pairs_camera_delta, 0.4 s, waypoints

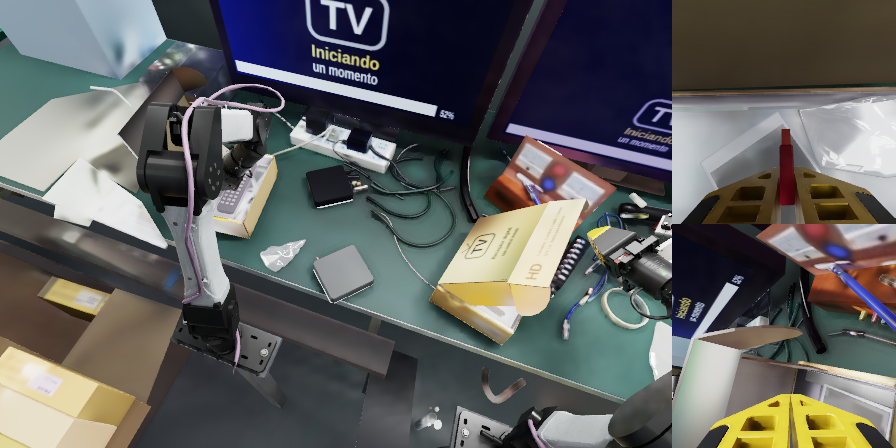R 463 22 648, -30 -55 78, 57 56 61, 0. L -289 -107 893, -64 31 70, 22 -80 56, 6. Camera 750, 0 -56 -83

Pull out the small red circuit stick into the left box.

R: position x=-2 y=-4 z=+6 rotation rx=-0.2 ry=-0.3 rz=+0.3 | L: position x=+0 y=+0 z=+0 rotation rx=+0.0 ry=+0.0 rz=+0.0 grip=+30
